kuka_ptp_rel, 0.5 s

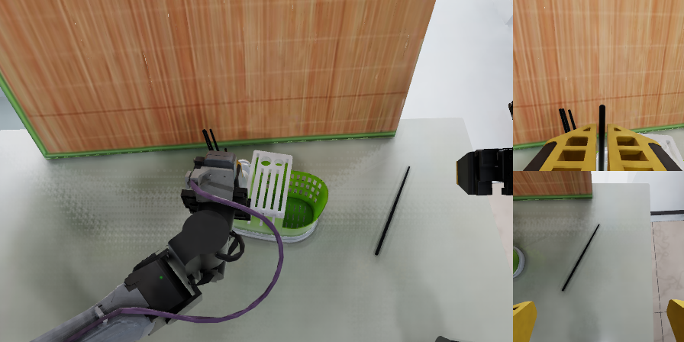R joints -13 77 99 -83 -5 -11, 275 -358 315, 49 -2 -87, -1 -100 1, 93. L joints -53 78 48 22 -42 -7, 330 59 281, 98 -18 -10, -17 -98 3, 3. Camera 32 22 849, 44 -2 -90, -5 -100 -1

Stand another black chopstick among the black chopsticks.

L: PTP_REL {A1 0.04, A2 1.97, A3 -3.71, A4 5.26, A5 0.03, A6 0.20}
L: GRIP(0.0)
